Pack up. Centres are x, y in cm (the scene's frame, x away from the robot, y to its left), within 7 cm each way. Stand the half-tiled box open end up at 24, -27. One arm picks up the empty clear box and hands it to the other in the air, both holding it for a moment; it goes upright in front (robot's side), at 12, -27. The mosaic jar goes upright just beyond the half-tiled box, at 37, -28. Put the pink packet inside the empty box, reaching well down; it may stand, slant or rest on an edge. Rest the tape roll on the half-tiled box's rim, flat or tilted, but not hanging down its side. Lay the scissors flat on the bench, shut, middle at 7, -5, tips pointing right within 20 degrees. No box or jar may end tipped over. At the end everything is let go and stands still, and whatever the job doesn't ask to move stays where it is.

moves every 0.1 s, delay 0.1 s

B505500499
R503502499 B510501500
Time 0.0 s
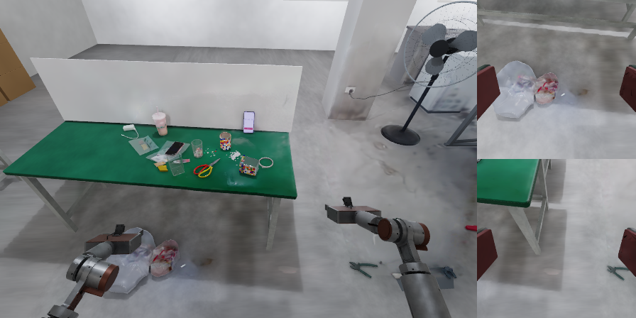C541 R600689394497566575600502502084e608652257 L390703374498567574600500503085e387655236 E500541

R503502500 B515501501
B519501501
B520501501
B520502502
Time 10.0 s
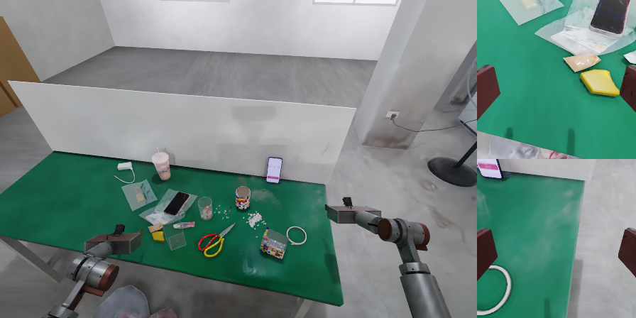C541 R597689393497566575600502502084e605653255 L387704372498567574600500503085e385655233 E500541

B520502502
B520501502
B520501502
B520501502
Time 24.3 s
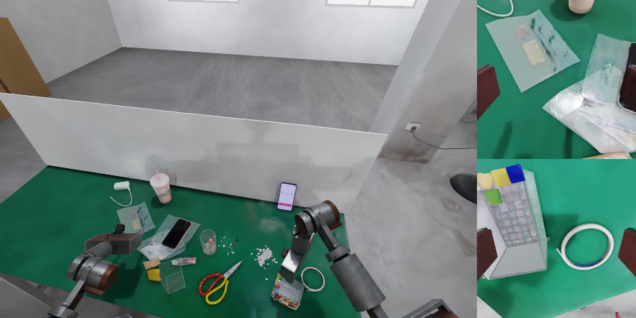C541 R548713338510599499552495585084e589652274 L392706374497567574600500504085e391658235 E500541

R486500485495492497500e487498501
R497499498
hold
hold
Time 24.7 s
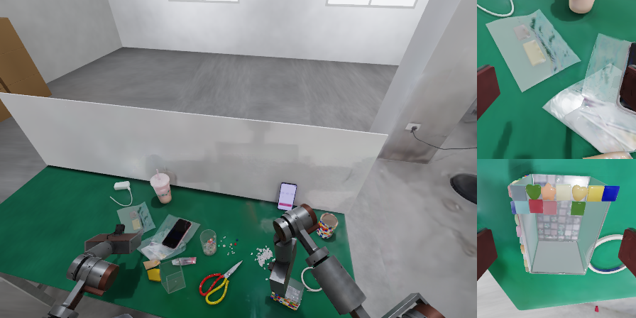C541 R541713330515599493540500592084e582651274 L392706374497567574600500504085e391658235 E500541

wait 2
R500507500500501500500
R499513500500502500500
R499514500500502500500
R500513499
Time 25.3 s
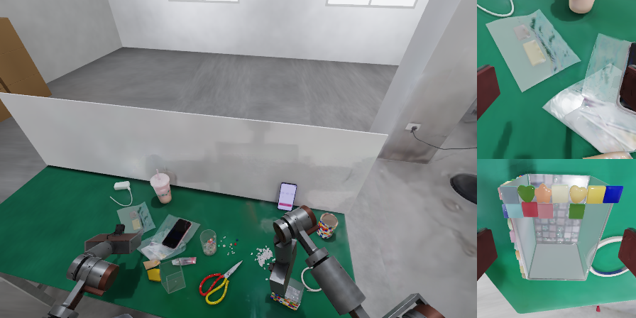C541 R542716331515599493542500591084e582651274 L392706374497567574600500504085e391658235 E500541

R502513499
R502514499
R502514499
R502514498
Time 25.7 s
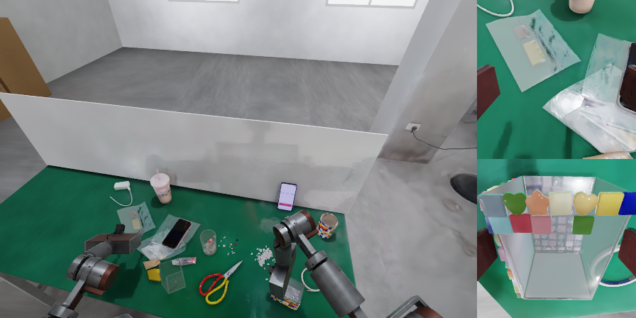C541 R542722330515599493543500590084e582651273 L392706374497567574600500504085e391658235 E500541

R503514498
R502514499
R502512499
R501506499500500500460e505500502
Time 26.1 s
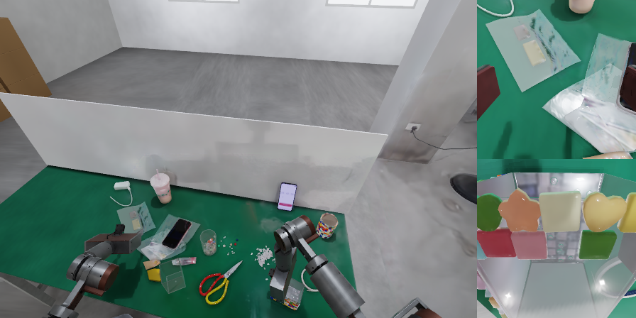C541 R543727330515599493543500590084e583652272 L392706374497567574600500504085e391658235 E500541

R500501499500500500460e504500503
R500500501500500500460
R500500500500500500460
R500500500500500500460
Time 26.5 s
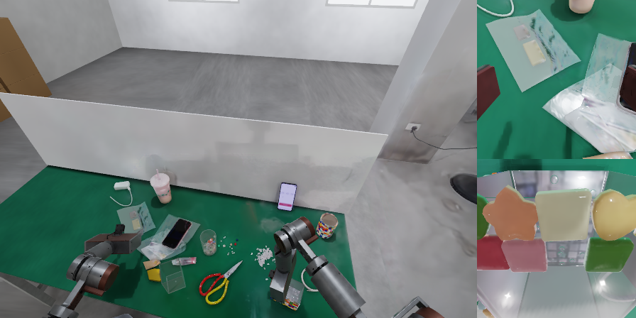C541 R543728330515599493543500590074e585652271 L392706374497567574600500504085e391658235 E500541

R499496500503500505490
R499491501506500510490
R500490499506500512490
R501490499506500512490
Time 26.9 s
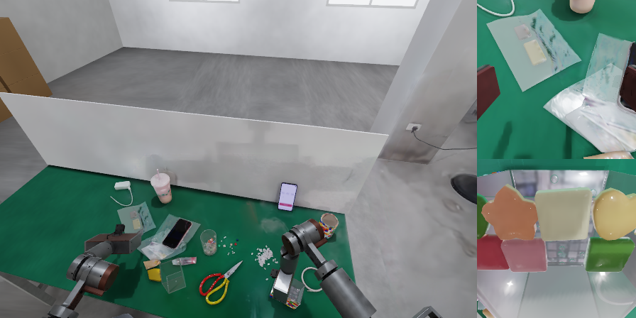C541 R543725330505600498543499590074e589654267 L392706374497567574600500504085e391658235 E500541

R501489499506501512490
R500489500506501512490
R500489500506500512490
R500490499506500513490
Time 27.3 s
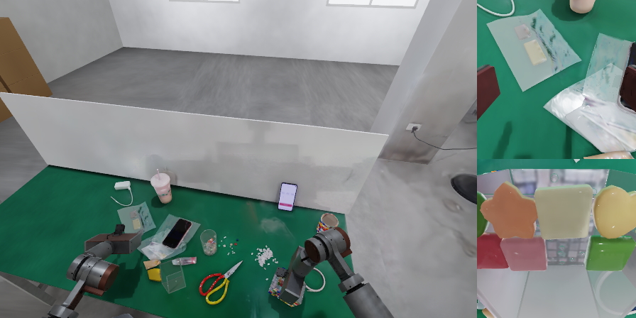C541 R542720330487599507543499590074e598657258 L392706374497567574600500504085e391658235 E500541

R500490499505500513490
R501489499505500512490
R501494500504500507490
hold
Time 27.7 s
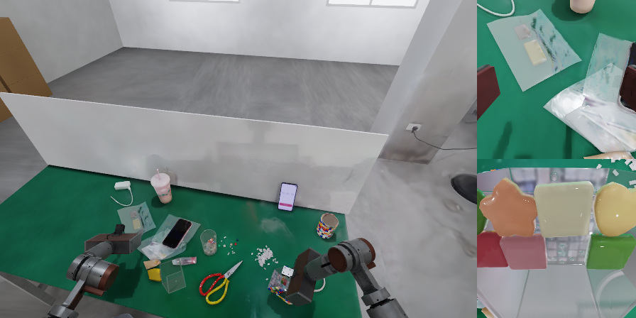C541 R542716330470594515543500590074e605658249 L392706374497567574600500504085e391658235 E500541

hold
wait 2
R499500500e499500501
R497500500499499503490e498500500
R494501502499498506490e497500499
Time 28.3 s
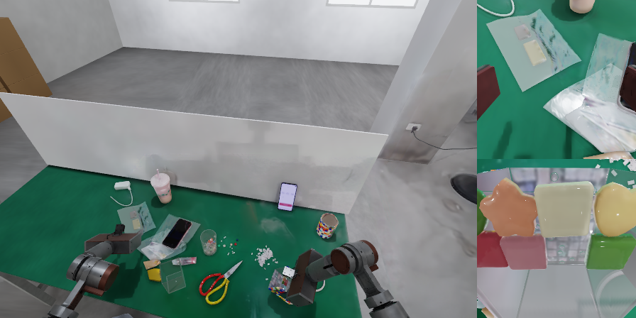C541 R542716330468594515543500590074e606658248 L392706374497567574600500504085e391658235 E500541

R492501503499498509490e496500498
R491500504499497512490e495500497
R490499507500497514490e494500497
R490496511501499517490e494500497
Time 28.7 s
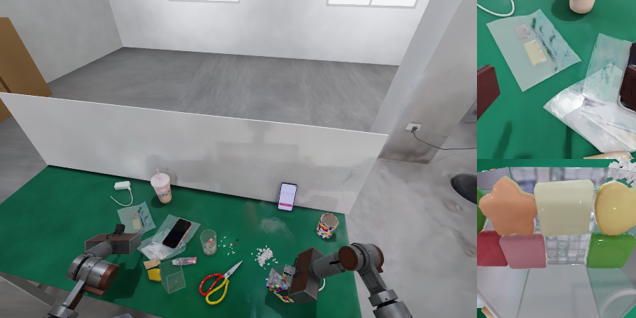C541 R540716332454588512538507592074e605658247 L392706374497567574600500504085e391658235 E500541

R492494515503500519490e494500496
R496492519505502520490e493500495
R502490522507505520490e493500495
R510489527508508520490e493500494
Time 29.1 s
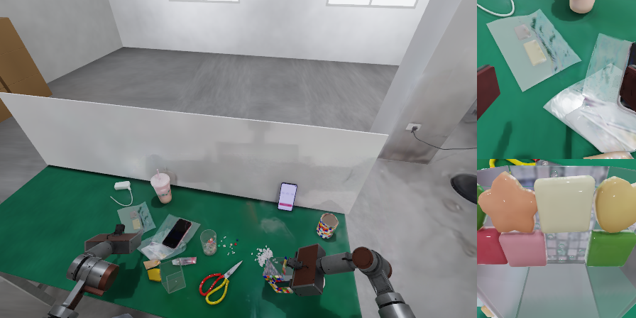C541 R538712341429568519536511593074e602658245 L392706374497567574600500504085e391658235 E500541

R518490529510510518490e494500495
R526491531512513517490e494500494
R535494531512516515490e494500494
R543497529511518512490e494500495
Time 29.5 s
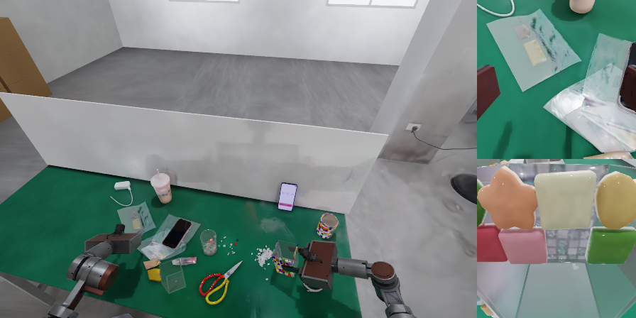C541 R547708352420545540547506588074e599658243 L392706374497567574600500504085e391658235 E500541

R551501526510520510490e495499495
R555506520509521508490e496499495
R557511514508521506490e496500495
R556514509506520504490e496500496
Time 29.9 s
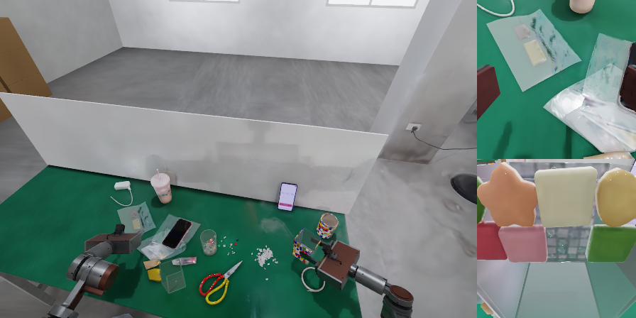C541 R572710364434525571573501568074e597658240 L392706374497567574600500504085e391658235 E500541

R551515504504518502490e497500497
R546516499503516501490e498500497
R538515497501513501490e498500497
R527511497500510501490e499500498
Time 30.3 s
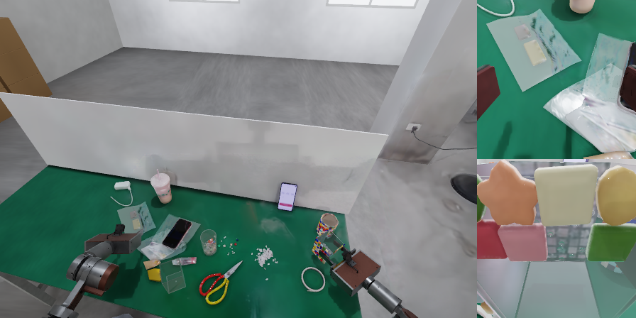C541 R592716365452520586587499549074e596658239 L392706374497567574600500504085e391658235 E500541

R515506498501505500490e499500499
R505503498e500500500
hold
hold
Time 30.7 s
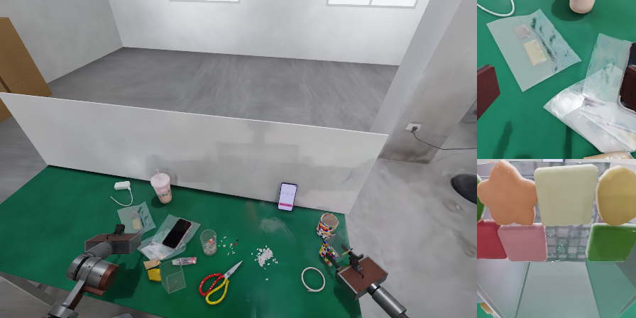C541 R596718364456519588589499545074e596657239 L392706374497567574600500504085e391658235 E500541

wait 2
R500506500
R500512500
R500511501
R500507501
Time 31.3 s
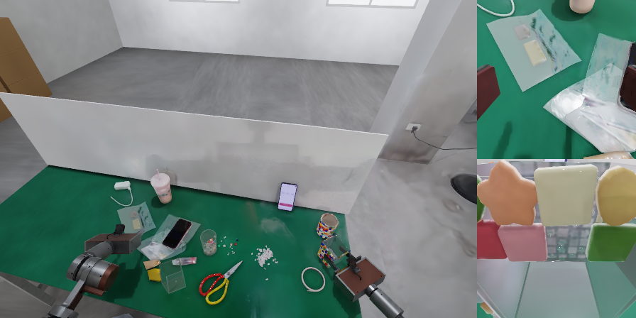C541 R594721363456519588589499545074e596657240 L392706374497567574600500504085e391658235 E500541

R500505500
R500503500500500500514
R500501500500500500510
R500500500500500500506
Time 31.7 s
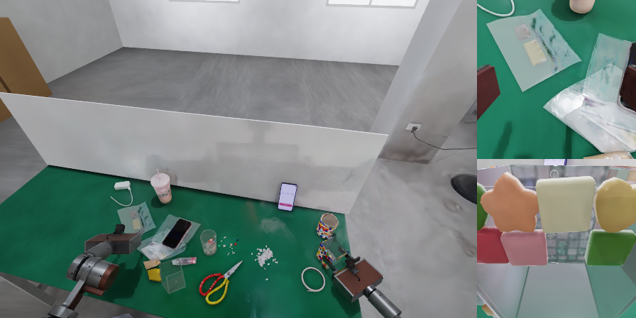C541 R594723364456519588589500545086e596657242 L392706374497567574600500504085e391658235 E500541

hold
hold
hold
R501495498
R502489496
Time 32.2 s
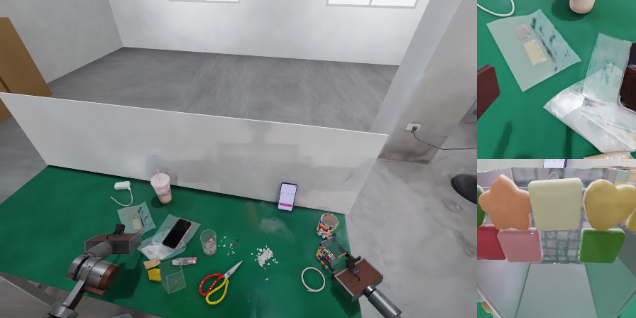C541 R594722364456519588589499545084e596657241 L392706374497567574600500504085e391658235 E500541

R502488494
R503489494
R502489494
R502488494
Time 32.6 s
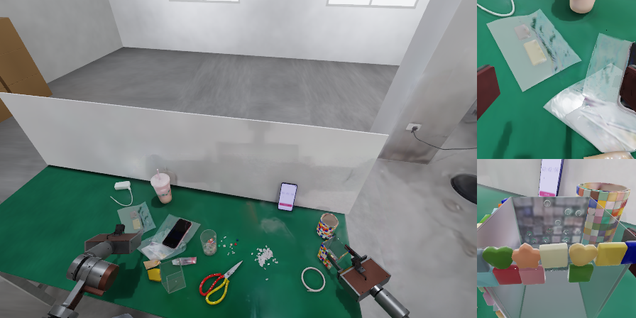C541 R598717362457519588590499544084e596657236 L392706374497567574600500504085e391658235 E500541

R502488494
R503488494
R502489494
R502489494
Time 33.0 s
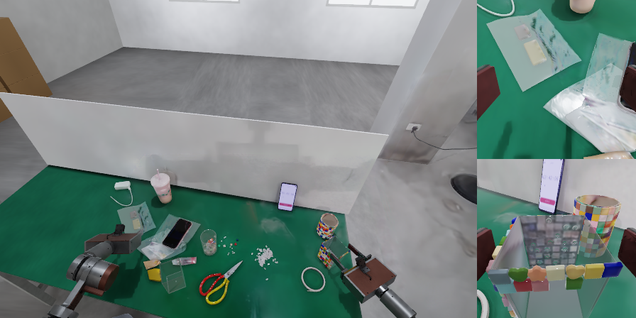C541 R599711360457519588590499544084e596657231 L392706374497567574600500504085e391658235 E500541

R502488494
R502489494
R501494496
hold
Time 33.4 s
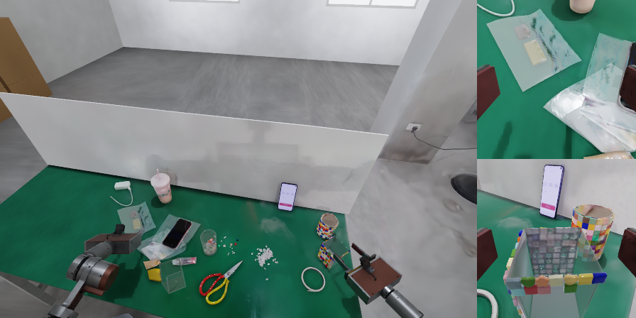C541 R600706358457519588590499544084e596657227 L392706374497567574600500504085e391658235 E500541

hold
hold
R493499502500498500500e500500501
R474496507500492498500e501501507
R450493511501485495500e502502514
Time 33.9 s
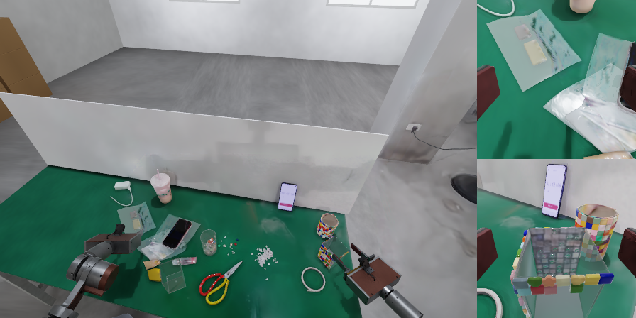C541 R594706358452520586587498549084e596657229 L392706374497567574600500504085e391658235 E500541

R430489513502478493500e504503521
R416490509502472490500e506503527
R409494501502467485500e508502532
R412500490502464481500e509501537
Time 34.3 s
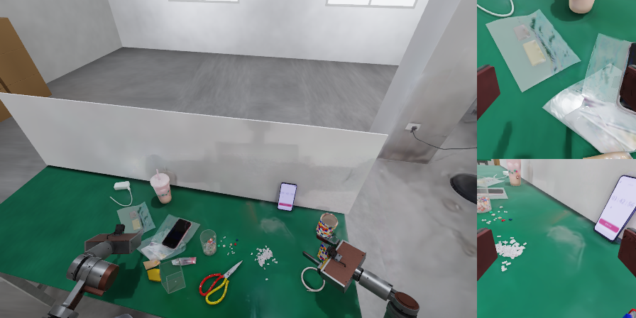C541 R563703361429525565565488575084e597658237 L392706374497567574600500504085e391658235 E500541

R423511479502463478500e510499539
R440521474501464474500e511497541
R463529472501465469500e513495543
R489535475502468466500e514493543
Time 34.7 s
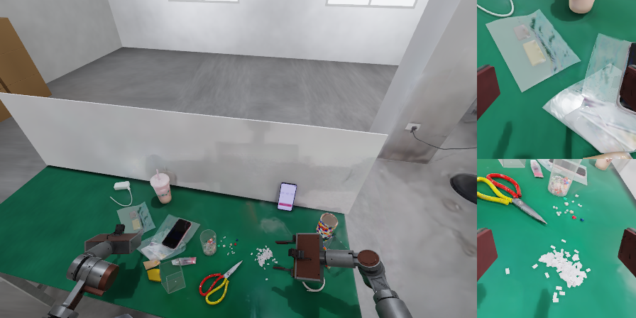C541 R531711349420558517501473596084e602657256 L392706374497567574600500504085e391658235 E500541

R514537482502472465500e514491540
R535535491503475463500e514489540
R549528502504480464500e514488537
R556519510504485467500e512488532
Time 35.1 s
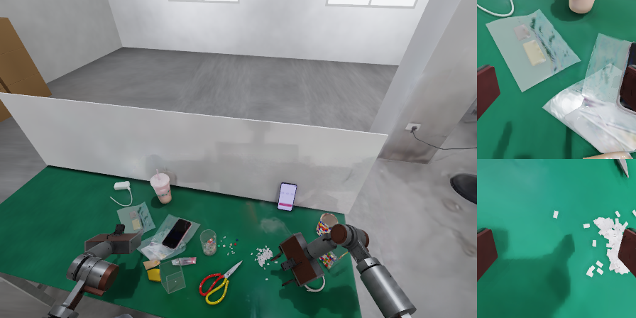C541 R541725344453588497457480588084e606653270 L392706374497567574600500504085e391658235 E500541

R558511515504488470500e511488528
R551504517504491475500e510489523
R540499515504495482500e508492516
R524498510503497490500e505495509
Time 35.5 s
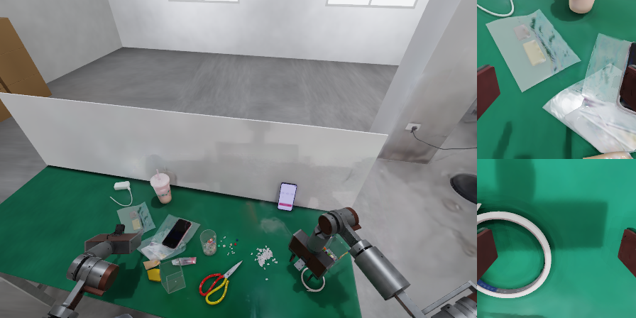C541 R563729349493600499438497579084e611649281 L392706374497567574600500504085e391658235 E500541

R508500504501499496500e501498504
hold
hold
hold
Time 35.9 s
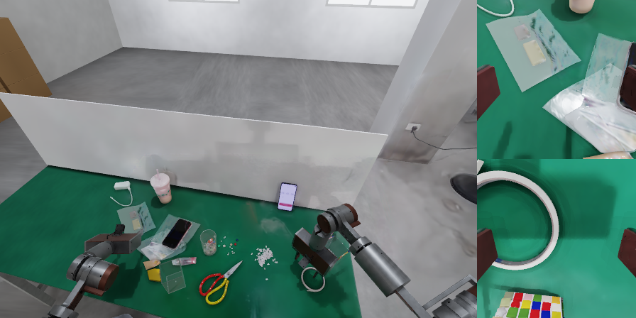C541 R567729351499600501437499578084e612648283 L392706374497567574600500504085e391658235 E500541

hold
R500505499500500500460
R500510498500500500460
R500511498500500500470
R500508498500500500486
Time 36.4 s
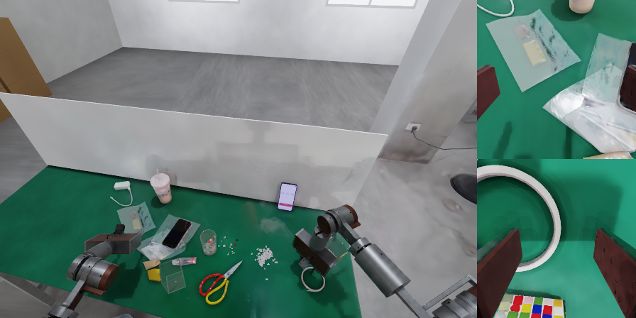C541 R568731351500600501437499578045e612648283 L392706374497567574600500504085e391658235 E500541

R500507499500500500494
R500508500
R500508500
R500507500
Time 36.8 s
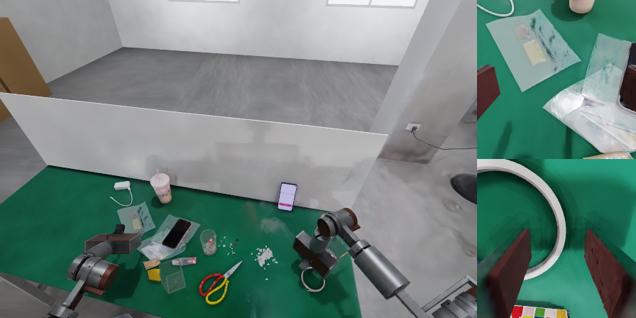C541 R568734351500600501438499578036e612648282 L392706374497567574600500504085e391658235 E500541

R500506500
R500505500
R500504500
R500503500500500500464
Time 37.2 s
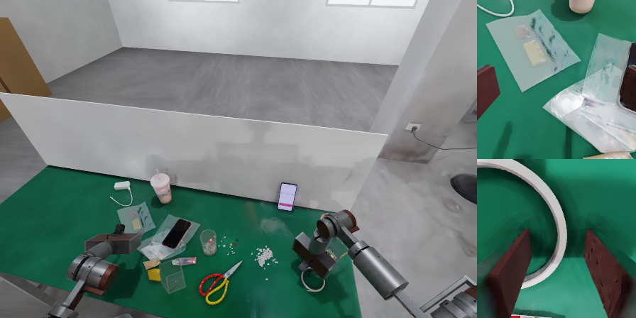C541 R568737351500600501438499578036e611648282 L392706374497567574600500504085e391658235 E500541

R500501499500500500464
R500500499500499500483
R500500500500499500494
R500501500499500500494
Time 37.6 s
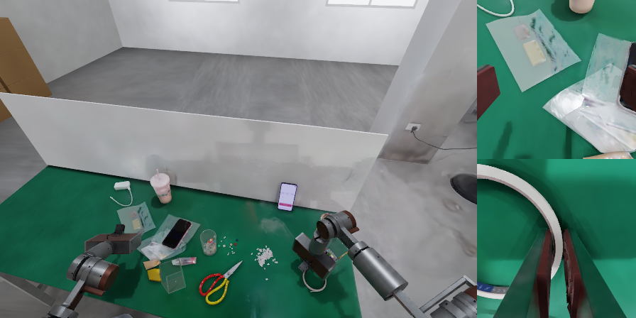C541 R568737351500600501438499578007e611648282 L392706374497567574600500504085e391658235 E500541

R500501500499500500494
R500494500
R500488500
R500486500
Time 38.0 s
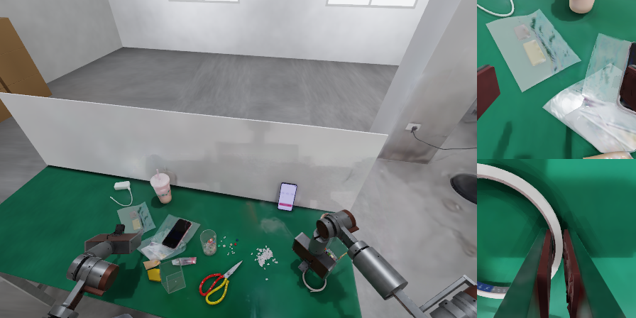C541 R567735350500600500436500577007e611648282 L392706374497567574600500504085e391658235 E500541

R500490500
R500497500
hold
hold
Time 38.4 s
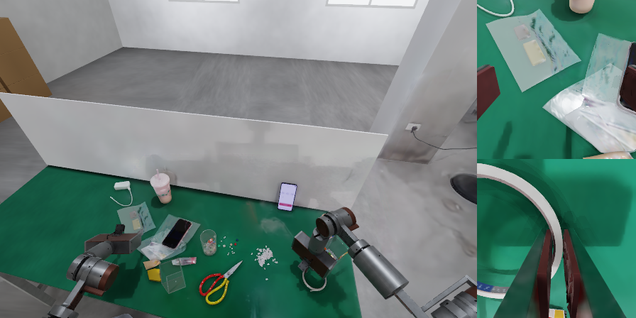C541 R567733350500600500436500577007e611648283 L392706374497567574600500504085e391658235 E500541

hold
R500483507e502497506
R500445518e505489519
R502418524e508482529
R504432518e507484524
R503470508e503493511
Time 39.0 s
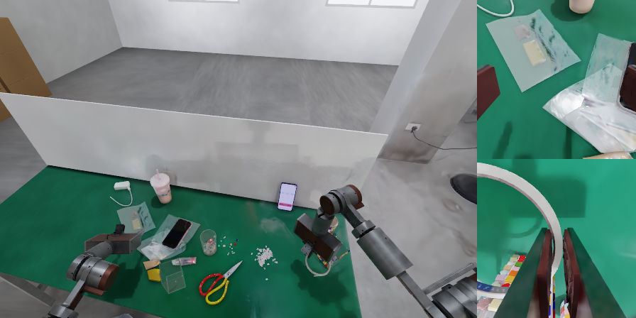C541 R567709357500600500436500577007e613644290 L392706374497567574600500504085e391658235 E500541

R501495502
hold
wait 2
R514501510500504500494e504497503
R545503531500512500494e512491509
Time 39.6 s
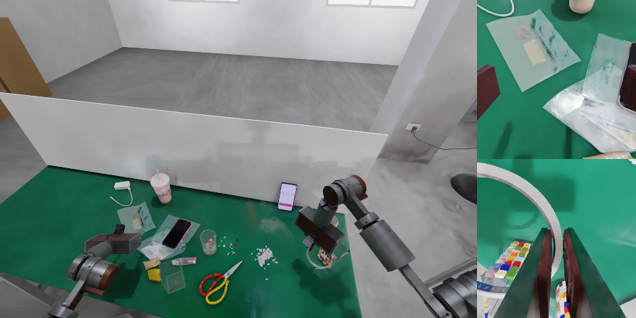C541 R569705358500600500437500578007e614642293 L392706374497567574600500504085e391658235 E500541

R568504544501518500494e518486514
R556502533501515500494e515488511
R525500513500507500494e506494505
R508499503
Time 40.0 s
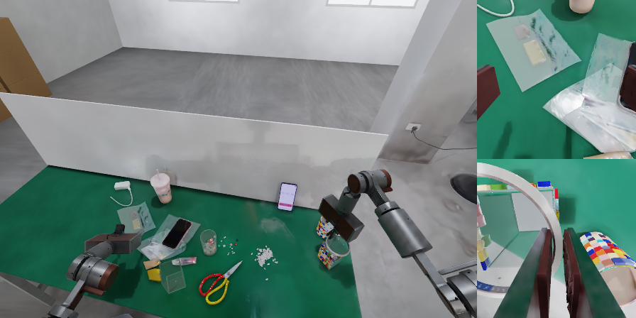C541 R592706372500600500455500589007e620638296 L392706374497567574600500504085e391658235 E500541

hold
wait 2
R500506500
R500512500
R500513500
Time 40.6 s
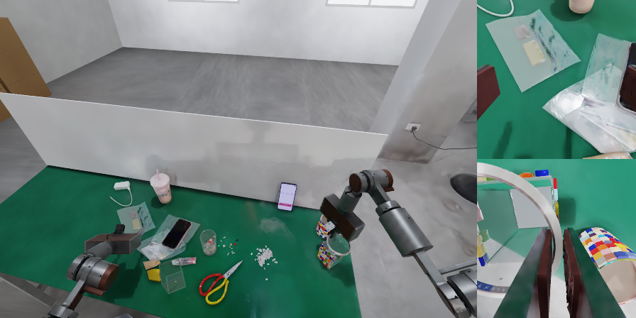C541 R592707373500600500456500590007e620637296 L392706374497567574600500504085e391658235 E500541

R500511499
R500507499
R500506500
R500504500500500500516
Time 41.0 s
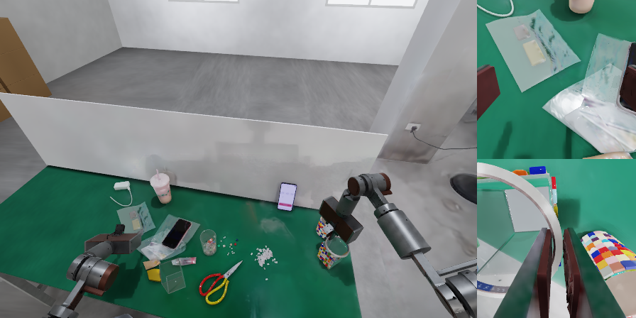C541 R592711373500600500456499590007e620638296 L392706374497567574600500504085e391658235 E500541

R500501500500500500516
R500500500500500500507
hold
hold
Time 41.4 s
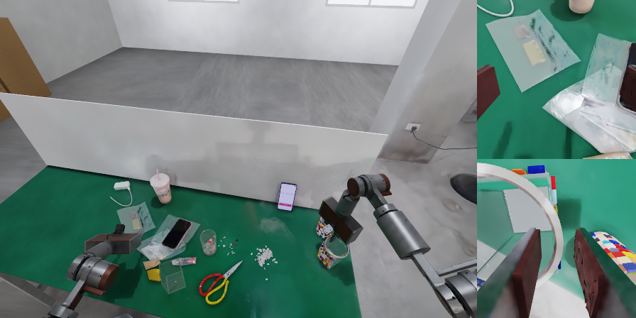C541 R592712373500600500456499590022e619638296 L392706374497567574600500504085e391658235 E500541

hold
R500495500
R500489500
R500488500
R500488500500500500540
R500487500500500500540
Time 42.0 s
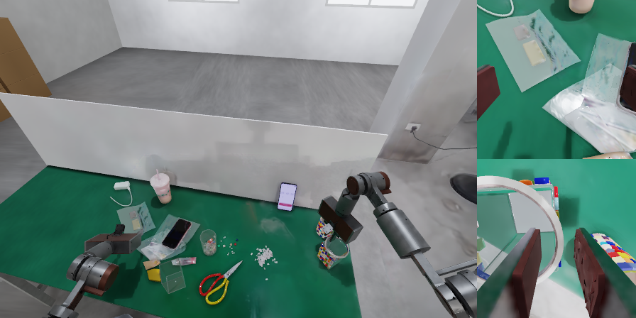C541 R591709372500600500455500589031e619638296 L392706374497567574600500504085e391658235 E500541

R500486500500500500540
R500486500500500500522
R500492501500500500508
R500498501
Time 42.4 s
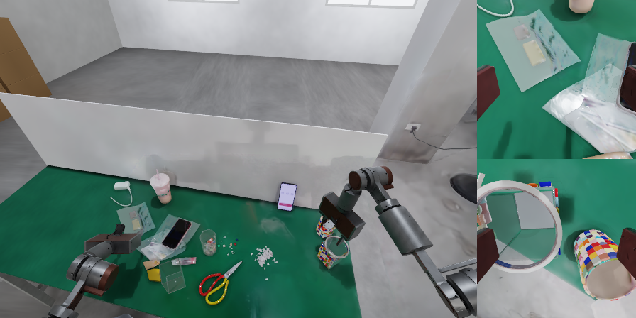C541 R591703372500600500455500589082e620637297 L392706374497567574600500504085e391658235 E500541

hold
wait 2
L506500501499501500500e499500503
L521500504497505500500e497500512
L540500506493511500500e495499522
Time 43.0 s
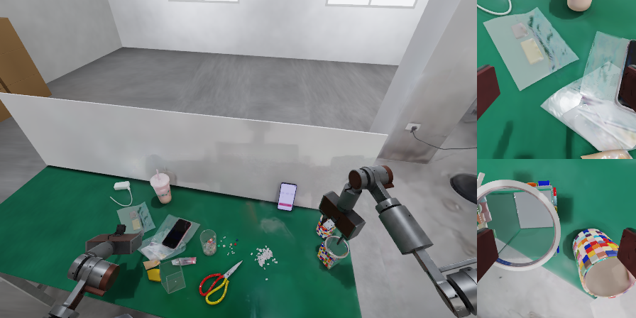C541 R591703372500600500454500589083e620637297 L394707374498568573600500502085e390658237 E500541

L557499506490516500500e493498533
L569497501488521502500e491496541
L572496491486525505500e491493546
L569495480485528507500e490489550
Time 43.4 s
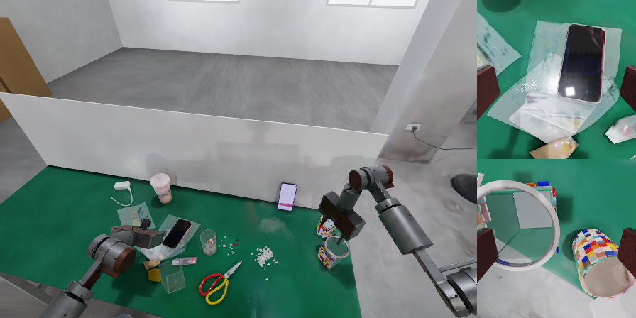C541 R591703372500600500455500589083e620637297 L420706375515579559597501475085e387656251 E500541

L562494469484532510500e490486552
L546495459483533514500e490483551
L527495454484531516500e491481548
L511494455486530516500e492480542
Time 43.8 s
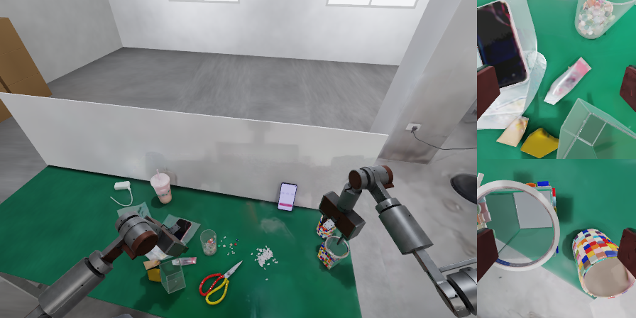C541 R591703372500600500455500589083e620637297 L445704357519595524570504428085e383649274 E500541

L498494459486527516500e493480537
L489493467489522515500e495482531
L487493476492516512500e496486522
L491496487495509507500e498492513
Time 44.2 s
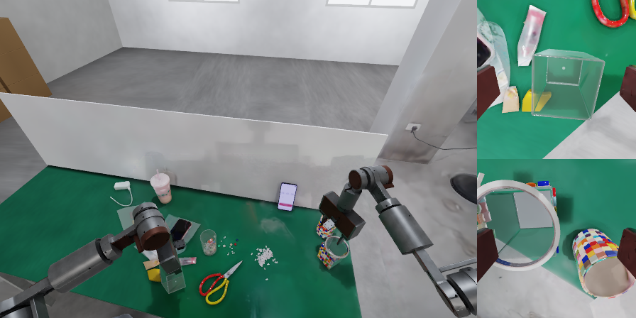C541 R591703372500600500455500589083e620637297 L443702343504600504543502410085e380643287 E500541

L497498496498503502500e499497504
hold
hold
hold
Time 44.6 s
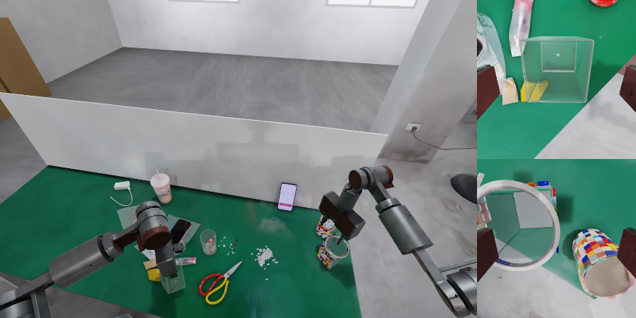C541 R591703372500600500455500589083e620637297 L442702341500600501538500408085e379641289 E500541

hold
L498506499
L496512499
L496514498
L496514498e505510486
L496514498e507511485
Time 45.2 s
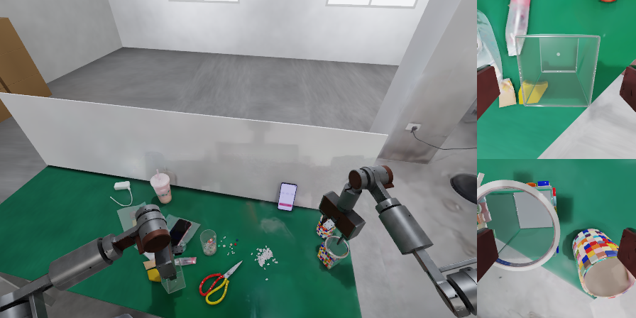C541 R591703372500600500455500589083e620637297 L440706341500600501538501407085e379642287 E500541

L497513498
L496513499
L497510499
L499511499e505506492
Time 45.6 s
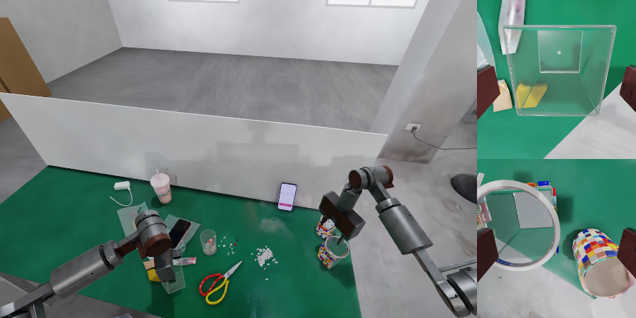C541 R591703372500600500455500589083e620637297 L439711340501600500538500408085e380645284 E500541

L500513499e507507491
L501515499
L500514500
L500513500
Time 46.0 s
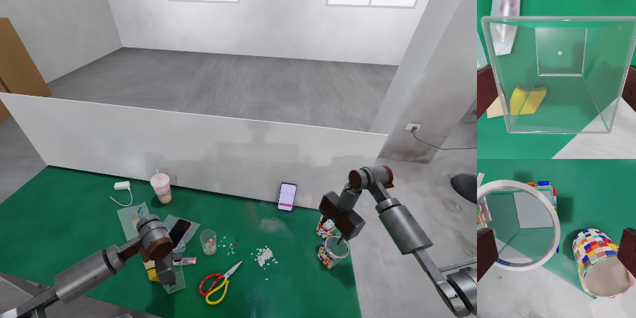C541 R591703372500600500455500589083e620637297 L438717340500600500538500408085e382646281 E500541

L500514500
L501512499
L501506499500499500460
L500502500500499500460
